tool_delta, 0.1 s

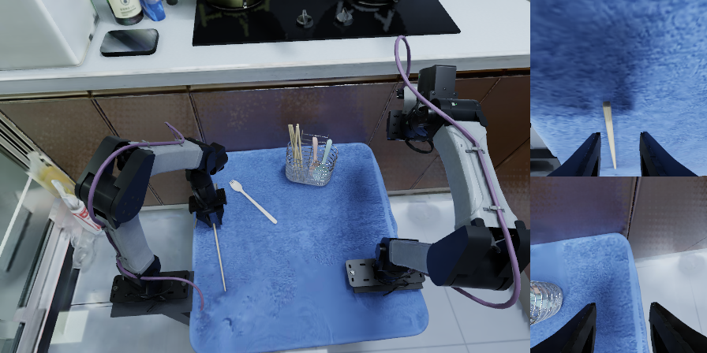R 330 586 504, 4 81 58, 100 0 -7, 35. L -156 807 346, 15 91 -39, 97 -5 25, 25. Camera 840, -1 85 53, 100 1 0

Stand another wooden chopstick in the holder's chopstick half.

R500500500500500500501 L499494507504496497501
